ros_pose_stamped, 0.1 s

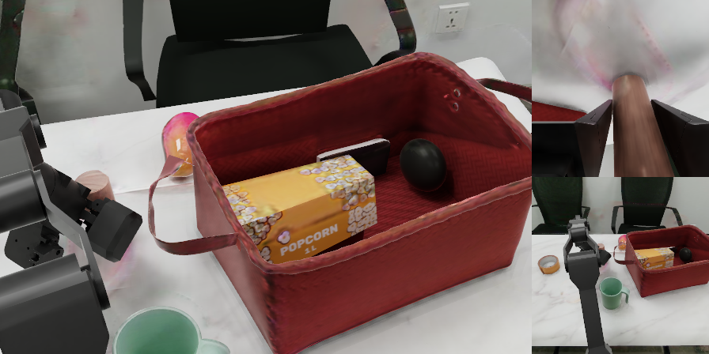R 504 -139 40, 18 -47 -87, 92 40 -3, 40. Camera -120 -7 720, 61 -37 -71, -52 -85 0
pose: {position: {x: 0.5045, y: -0.1392, z: 0.0397}, orientation: {x: 0.526, y: 0.810, z: -0.153, w: 0.208}}
gripper: {position: 0.0396}

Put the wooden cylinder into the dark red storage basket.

pose: {position: {x: 0.5044, y: -0.1292, z: 0.0412}, orientation: {x: 0.518, y: 0.815, z: -0.151, w: 0.210}}
gripper: {position: 0.0000}
